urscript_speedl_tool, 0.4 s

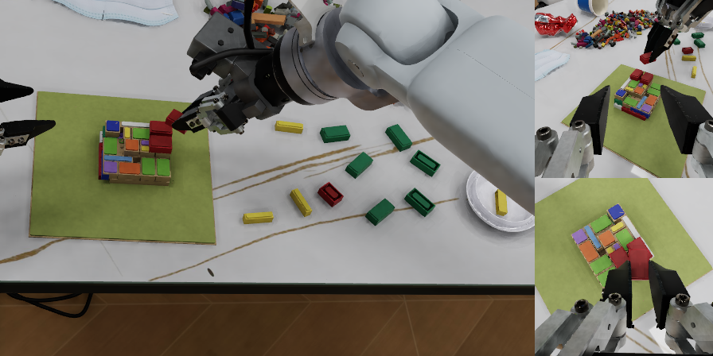R 91 780 652, -49 84 25, 46 0 89, 15. L -56 723 591, 78 31 55, 57 0 -82, 44. Camera 854, 18 78 59, 97 -23 0

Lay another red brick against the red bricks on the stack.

speedl(in_tool([0.085, -0.023, 0.056, 0.55, -0.01, -0.84]), a=5) # right
rq_move(255) # right
speedl(in_tool([0.000, 0.000, 0.000, 0.00, 0.00, 0.00]), a=5) # left
rq_move(143) # left
